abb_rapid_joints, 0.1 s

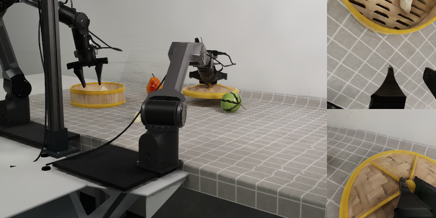R joints 23 148 -131 3 16 -3, 648 -23 86, 79 35 -50, 40 -92 -1, 15. L joints -15 77 -51 2 55 -55, 259 233 109, 19 -3 -98, 61 -78 14, 49. Camera -721 -872 336, 76 61 -22, 62 -78 0
T_ROB_R: MoveAbsJ [23.3,148.3,-130.7,3.2,15.9,-3.3], vmax, fine, tool0;
T_ROB_R: g_MoveTo 15.3;
T_ROB_L: MoveAbsJ [-15.2,77.5,-51.2,1.7,55.5,-55.3], vmax, fine, tool0;
T_ROB_L: g_MoveTo 49.2;

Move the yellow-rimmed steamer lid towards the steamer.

T_ROB_R: MoveAbsJ [24.1,146.1,-126.2,1.9,13.9,-2.1], vmax, fine, tool0;
T_ROB_R: g_MoveTo 0.0;
T_ROB_L: g_MoveTo 49.3;
